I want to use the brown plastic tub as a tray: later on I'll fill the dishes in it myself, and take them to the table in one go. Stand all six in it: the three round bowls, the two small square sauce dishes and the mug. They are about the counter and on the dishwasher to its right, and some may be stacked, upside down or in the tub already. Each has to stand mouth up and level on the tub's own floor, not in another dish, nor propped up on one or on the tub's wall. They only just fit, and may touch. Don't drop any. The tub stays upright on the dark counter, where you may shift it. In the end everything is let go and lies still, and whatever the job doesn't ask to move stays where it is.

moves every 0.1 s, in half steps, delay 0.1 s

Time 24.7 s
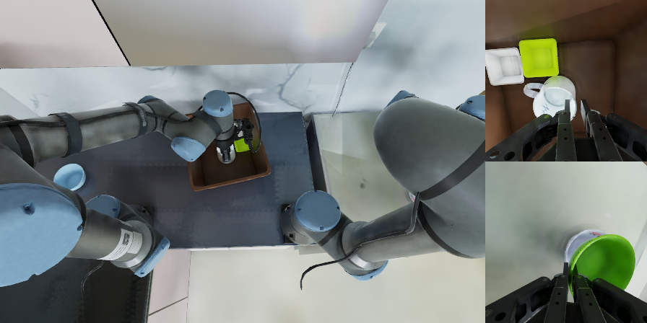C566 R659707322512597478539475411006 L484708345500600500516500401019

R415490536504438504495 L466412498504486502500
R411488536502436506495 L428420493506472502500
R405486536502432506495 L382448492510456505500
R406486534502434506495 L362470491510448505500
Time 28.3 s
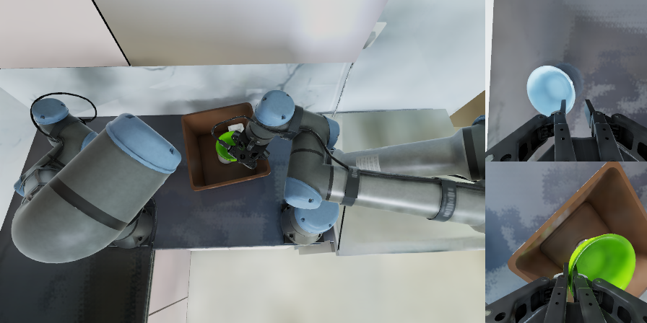C566 R500686335477597510416475547006 L350706333468594489588534532029

R427528479506442502495
R437538480504450502495
R459550485504466502495
R474554492502478502495
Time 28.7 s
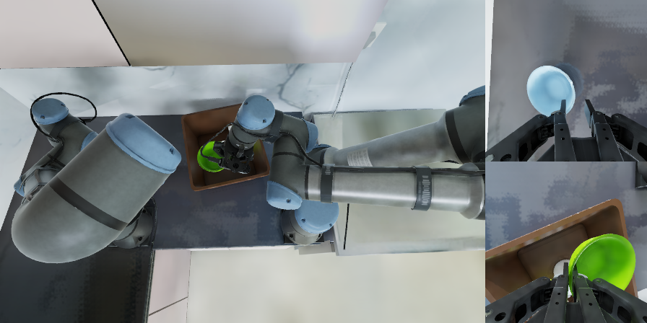C566 R486690331472596505405472514006 L350706333468594489588534532029

R492536497502492500495
R496516498
hold
hold
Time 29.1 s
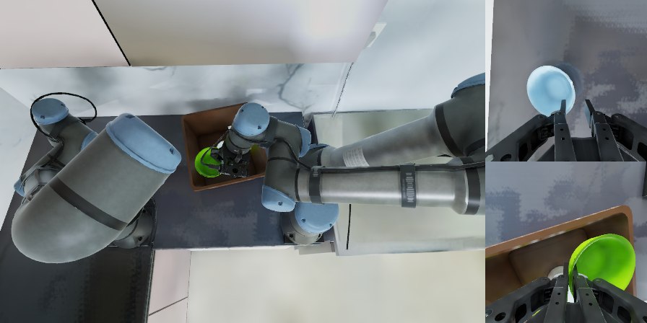C566 R484696330472596504405471508006 L350706333468594489588534532029

hold
hold
R500518502 L496516498
R498536504500502500495 L492530497
R500562504500504498495 L486546495
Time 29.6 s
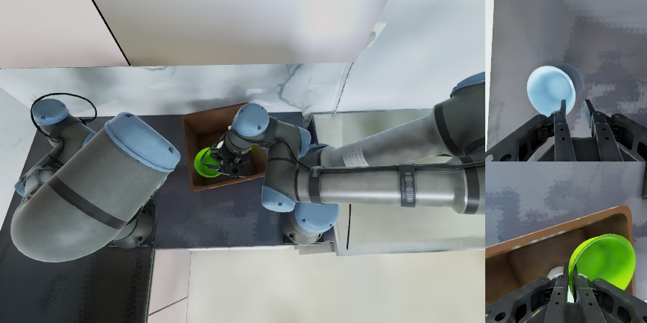C566 R484697330471596504405471508006 L349708333467594489588534533029

R500570504 L484548495
R502570502500504498495 L486546493
R502562500 L490540495
R502552500 L490534495
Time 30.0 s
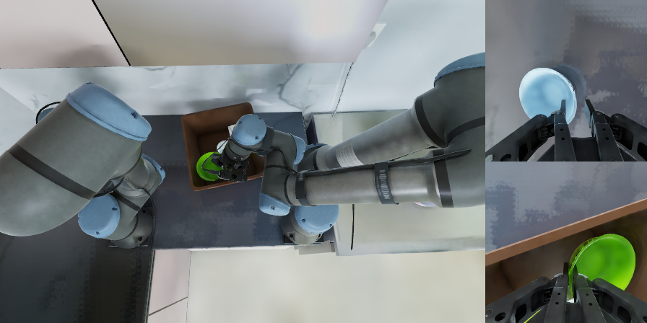C566 R484709331472596505405472510006 L347716332467594489588534533029

R502546500 L490532495
R502534500 L494518498498502500471
R502524500 L498506500498502500471
R502518500 L500496500498500500473
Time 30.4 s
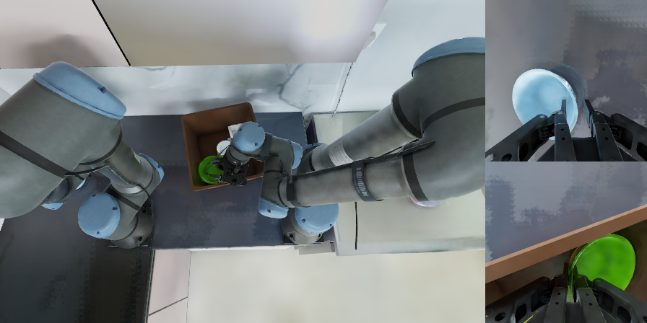C566 R484716331472596505405472510006 L345721331468594489588534532020

R502520500 L500496500500500500488
R504514498 L498496500500500500494
R502508498 L500498502500502500494
L500500500500500500494
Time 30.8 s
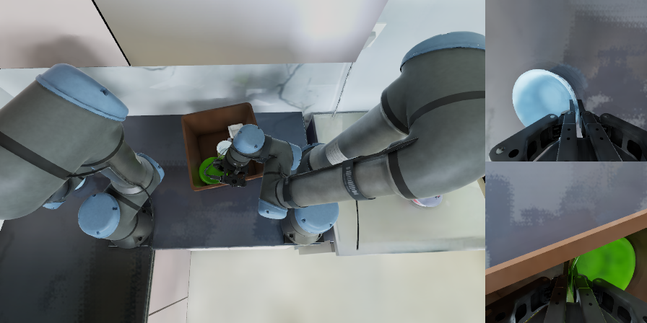C566 R484719331472596505405472510006 L345720331468594488588534532006

hold
hold
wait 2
R502500500500500500514 L500480502
R502500500500500500514 L502460502
